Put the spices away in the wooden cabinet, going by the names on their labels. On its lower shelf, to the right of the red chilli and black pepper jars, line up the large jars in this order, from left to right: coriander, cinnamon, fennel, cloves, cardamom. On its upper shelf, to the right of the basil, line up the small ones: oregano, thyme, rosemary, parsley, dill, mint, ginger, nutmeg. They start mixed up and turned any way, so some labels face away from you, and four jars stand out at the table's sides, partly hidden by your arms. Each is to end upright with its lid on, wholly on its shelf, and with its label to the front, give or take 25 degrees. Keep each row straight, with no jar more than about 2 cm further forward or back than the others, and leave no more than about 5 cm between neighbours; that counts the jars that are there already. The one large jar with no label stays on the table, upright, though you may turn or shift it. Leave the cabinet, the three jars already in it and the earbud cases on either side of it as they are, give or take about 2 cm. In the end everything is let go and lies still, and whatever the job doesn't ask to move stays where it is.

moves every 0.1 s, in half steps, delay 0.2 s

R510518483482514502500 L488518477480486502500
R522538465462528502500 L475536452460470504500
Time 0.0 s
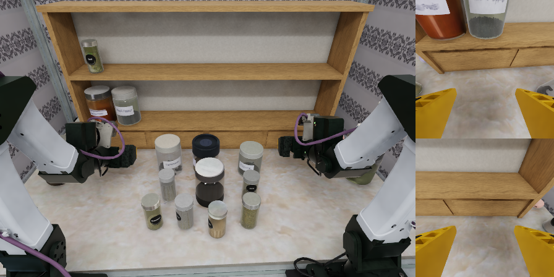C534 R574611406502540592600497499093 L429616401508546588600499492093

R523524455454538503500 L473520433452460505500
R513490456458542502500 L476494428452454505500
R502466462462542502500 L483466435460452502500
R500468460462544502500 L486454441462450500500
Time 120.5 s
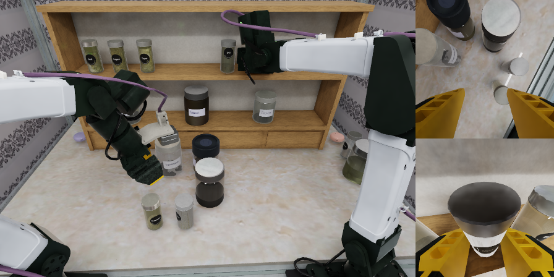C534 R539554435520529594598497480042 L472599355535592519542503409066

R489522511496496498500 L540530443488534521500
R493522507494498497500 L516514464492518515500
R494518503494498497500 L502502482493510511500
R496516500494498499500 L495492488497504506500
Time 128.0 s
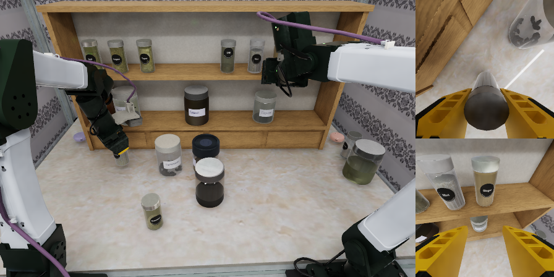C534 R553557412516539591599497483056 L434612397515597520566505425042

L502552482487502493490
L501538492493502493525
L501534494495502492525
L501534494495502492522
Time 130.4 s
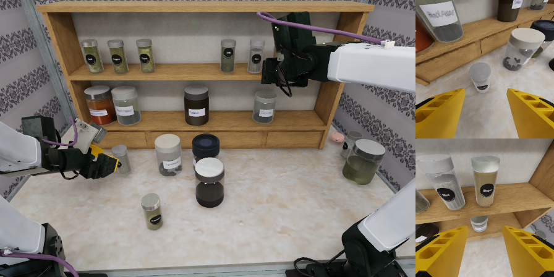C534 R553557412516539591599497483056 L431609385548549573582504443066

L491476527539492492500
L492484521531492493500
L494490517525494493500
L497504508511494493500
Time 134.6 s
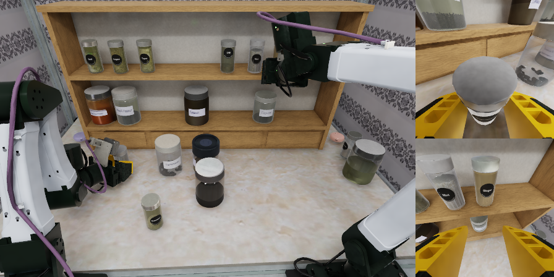C534 R553557412516539591599497483056 L436624398547528584587499451047

L498512500496498500460
L498512498496498500460
L496514482484498498490
L495518470469496495490
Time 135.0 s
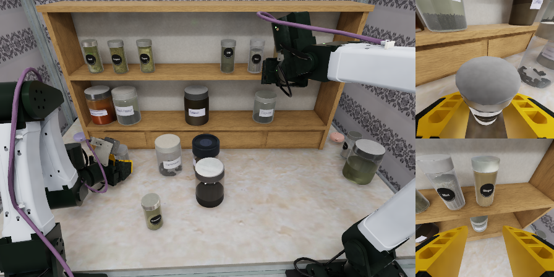C534 R553557412516539591599497483056 L436624399546528584588500452042

L489492475463486496490
L486464481461476496490
L503418490472468501490
L522386498483464506490
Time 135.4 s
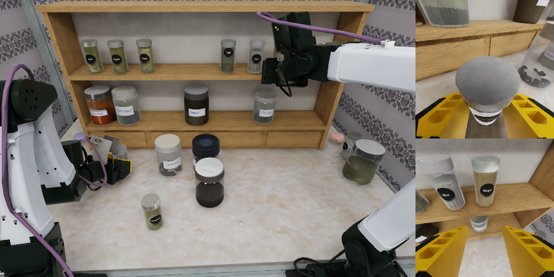C534 R553557412516539591599497483056 L435623398543535583590496456042

L541364506495464507490
L539352512501464508490
L538366516501460508490
L540378518499456508490
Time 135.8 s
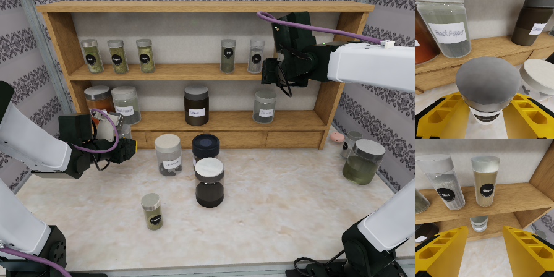C534 R553557412516539591599497483056 L442603399532539587594498467042

L552376517503454508490
L560364514507452505490
L568356513511454505490
L572362514509454505490
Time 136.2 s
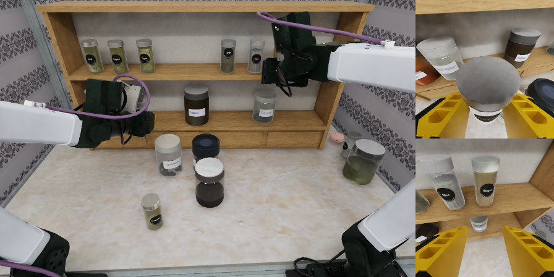C534 R553557412516539591599497483056 L457584402519539590598503479042

L578376512507458505490
L581382509504462504490
L579386510506472499490
L577388510508480495490
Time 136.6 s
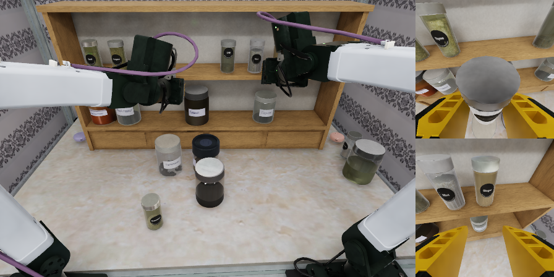C534 R553557412516539591599497483056 L477562405506535594599506492042

L557412522509488493490
L544434536509494491490
L515476545506496495490
L495500549502494498490
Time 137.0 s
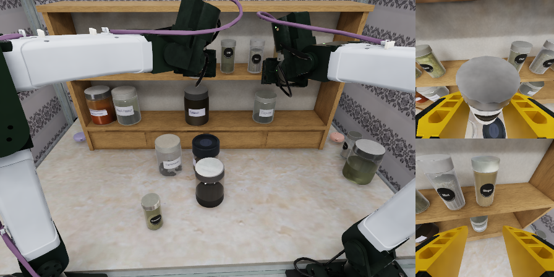C534 R553557412516539591599497483056 L494548408502531595600504496042

L484498536
L484480524506496495490
L491462509507500493490
L494454503509502491490
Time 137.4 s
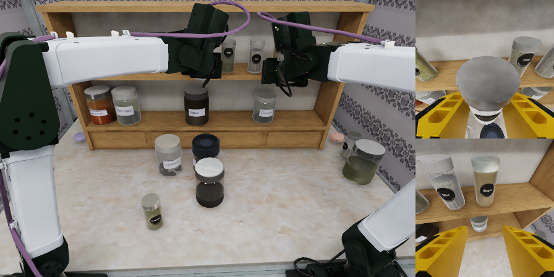C534 R553557412516539591599497483056 L497552415499533594600506499042

L494454503509502491490
L494456503509502491490
L492458503509500491490
L492464501507500493490
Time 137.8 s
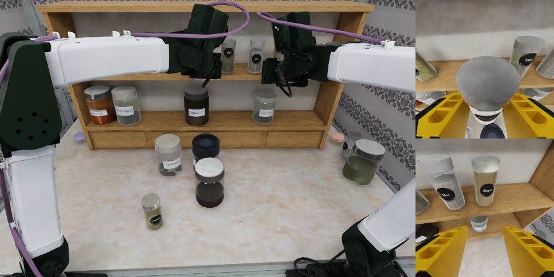C534 R553557412516539591599497483056 L497552415499533594600505499042

L494470501508500495490
L496476498506500495490
L496478496504502496490
L496482496
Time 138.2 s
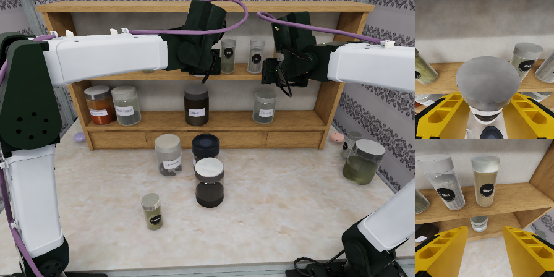C534 R553557412516539591599497483056 L496550416499532595600504499042

L496484496
L496486496
L498492498
hold
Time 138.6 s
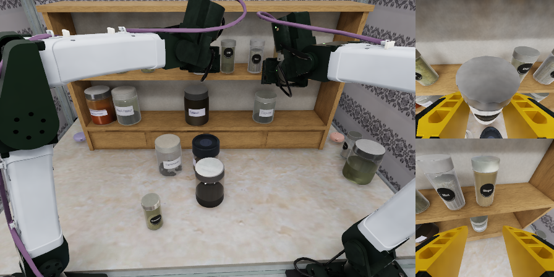C534 R553557412516539591599497483056 L496548416501531595600502499042

L502504500
L502506500
L500506500
L500506500
L500504500
L500506500
L500504500
L500504500
L500504500
R495500476506502503511 L501504530500502500490
R489498451511504505511 L503504562502504500490
